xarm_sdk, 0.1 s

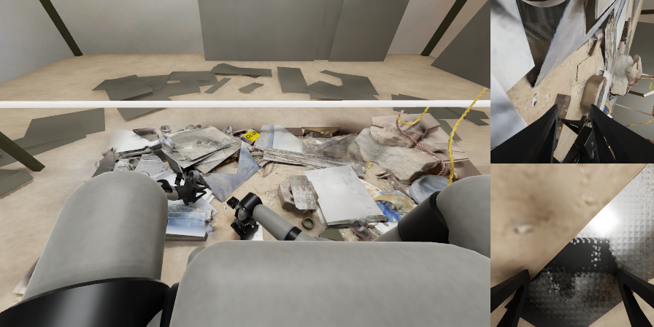R 381 55 16, 15 7 -99, 73 -68 6, 90. L 489 241 124, 50 -70 -51, 31 -40 86, 35. Base. Camera 63 59 738, 69 0 -72, 1 -100 0
right.set_servo_cartesian([381.4, 55.3, 15.5, 176.5, -8.9, 47.3])
right.set_gripper_position(850)
left.set_servo_cartesian([489.3, 241.3, 124.3, 120.4, 1.0, 36.2])
left.set_gripper_position(328)
base.move(0.0, 0.0, 0.0)

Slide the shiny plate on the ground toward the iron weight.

right.set_servo_cartesian([386.8, 40.7, 11.5, 175.4, -7.9, 46.9])
right.set_gripper_position(842)
left.set_servo_cartesian([489.3, 241.4, 124.4, 120.3, 1.0, 36.3])
left.set_gripper_position(331)
base.move(0.1, -0.1, 0.0)
